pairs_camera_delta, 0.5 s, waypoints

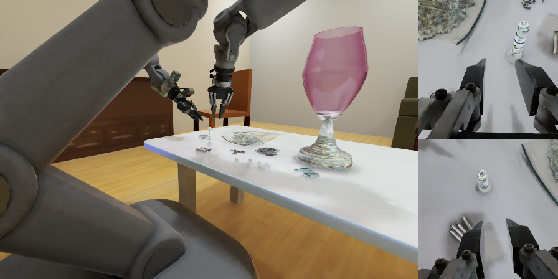R 29 -88 751, -11 79 60, 97 -5 24, 24. L -44 -91 887, 68 69 -25, -52 20 -83, 29. Camera 217, 0 -97 -23

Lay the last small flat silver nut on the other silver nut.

done
